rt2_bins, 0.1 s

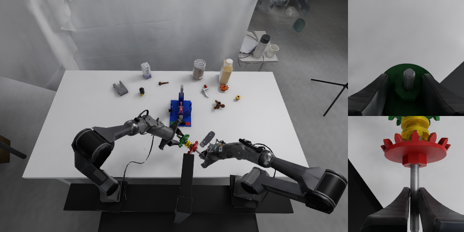R 126 -112 98, 21 49 -85, 74 -65 -19, 10. L 208 -10 97, 3 -69 -72, 62 -55 56, 36. Camera -173 38 927, 52 -2 -85, -1 -100 2

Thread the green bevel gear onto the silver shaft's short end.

0 128 128 128 128 128 128 255 128 128 127 128 128 129 155
